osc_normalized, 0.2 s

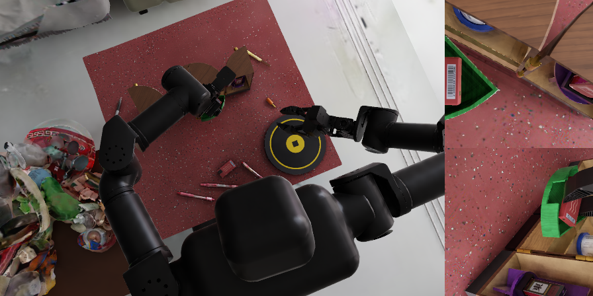R 305 -251 143, 53 63 -57, 76 -64 0, 39. L 443 -41 133, 12 -14 -98, -91 -42 -5, 34. Camera 138 42 1349, 12 -5 -99, -38 -92 0

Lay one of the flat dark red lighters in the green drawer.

[0.000, 0.000, 0.000, 0.000, 0.000, 0.000, 0.17, -0.003, 0.002, -0.026, 0.000, 0.000, 0.000, 0.66]
